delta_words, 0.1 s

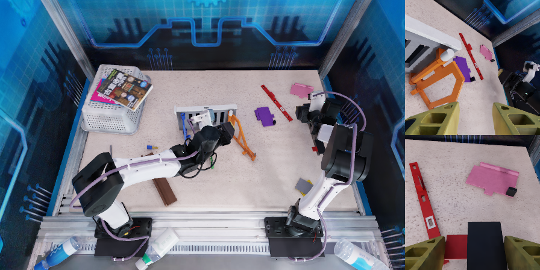R 435 876 623, 0 53 85, 100 -6 4, 48. L 75 755 459, 53 34 78, 67 -73 -14, 27. Camera 970, -1 87 49, 100 1 0

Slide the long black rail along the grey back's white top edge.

R left 71 up 17 near 17 tipnear 6 ccw 25 tipright 1 close 13 L right 0 tipaway 0 open 1
